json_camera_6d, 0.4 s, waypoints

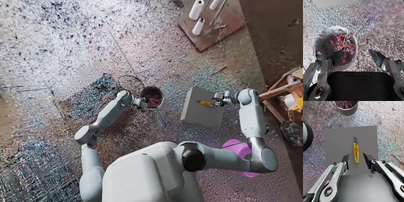R 468 3 1130, -33 9 94, 29 -94 20, 42. L -44 49 1276, 47 24 85, -31 95 -10, 79. Camera 1418, 0 -20 -98
{"right": {"position": [0.468, 0.003, 1.130], "rotation": [-0.898, -0.341, -0.279, 0.295, -0.935, 0.196], "gripper": 0.042}, "left": {"position": [-0.044, 0.049, 1.276], "rotation": [0.826, 0.213, -0.521, -0.306, 0.947, -0.098], "gripper": 0.079}}

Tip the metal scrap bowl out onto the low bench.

{"right": {"position": [0.468, 0.003, 1.130], "rotation": [-0.898, -0.340, -0.279, 0.294, -0.936, 0.196], "gripper": 0.042}, "left": {"position": [-0.046, 0.056, 1.301], "rotation": [0.831, 0.205, -0.518, -0.301, 0.948, -0.106], "gripper": 0.075}}
